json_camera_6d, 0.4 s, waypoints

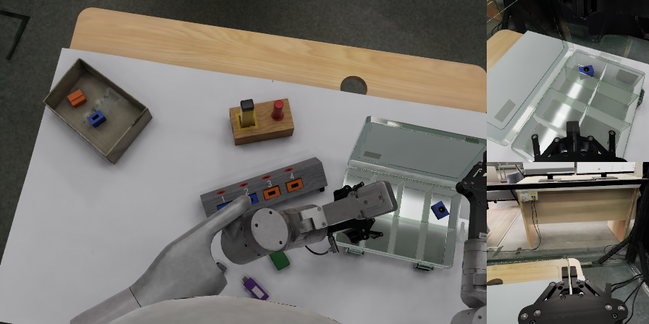R 375 -7 830, 21 -92 33, 98 20 -6, 3. L 213 77 898, 79 -10 61, 30 92 -23, 0. Camera 944, 0 -25 -97
{"right": {"position": [0.375, -0.007, 0.830], "rotation": [0.015, -0.336, -0.942, 0.978, 0.200, -0.056], "gripper": 0.003}, "left": {"position": [0.213, 0.077, 0.898], "rotation": [0.539, -0.369, -0.757, 0.304, 0.924, -0.234], "gripper": 0.000}}

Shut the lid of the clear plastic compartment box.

{"right": {"position": [0.366, 0.037, 0.819], "rotation": [-0.047, -0.049, -0.998, 0.975, 0.213, -0.056], "gripper": 0.000}, "left": {"position": [0.211, 0.079, 0.902], "rotation": [0.549, -0.372, -0.748, 0.304, 0.923, -0.236], "gripper": 0.000}}
